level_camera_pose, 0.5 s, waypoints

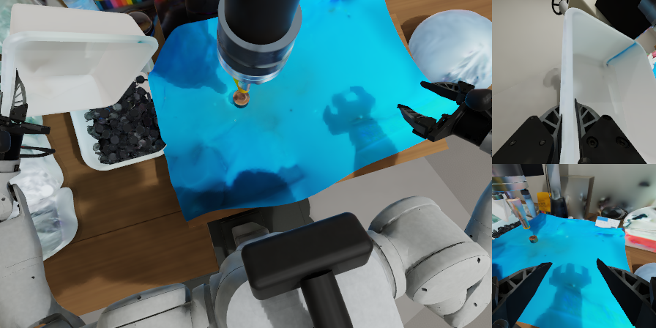R 416 582 246, -52 57 64, 77 -1 63, 82. L -402 545 252, 23 -26 94, 82 58 -4, 12. Camera 894, 7 99 15, 100 -8 0
R604646312448557564577499563082 L400636313523474594582558496012

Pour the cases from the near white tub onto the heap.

L400641291515516598594527481000
